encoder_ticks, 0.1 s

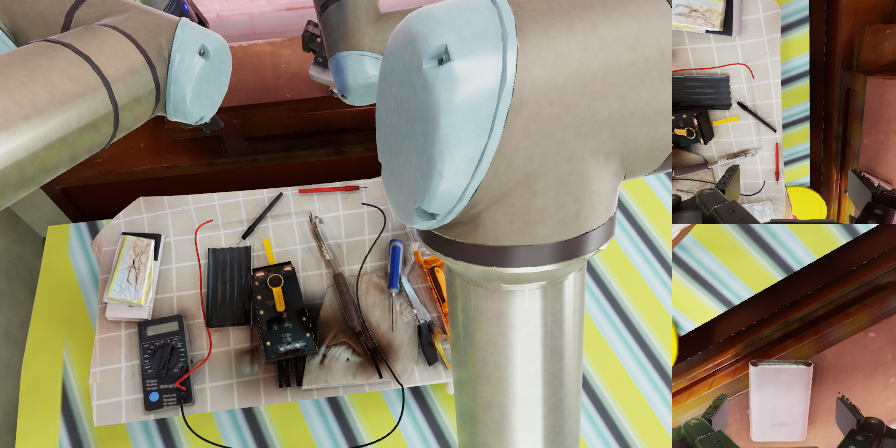R joints 99 -48 92 -147 -99 36, 691 -96 59, 24 -12 -96, 44 90 0, 88. L joints 62 -76 108 -129 -105 62, 530 99 223, 0 -28 -96, 100 0 0, 87. Camera 70 -3 840, 41 -6 -91, -7 -100 3
3180,1505,3100,370,918,2453,88,2757,1178,3275,580,853,2757,87

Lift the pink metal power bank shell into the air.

3180,1522,3101,354,917,2460,87,2757,1178,3275,580,853,2757,88
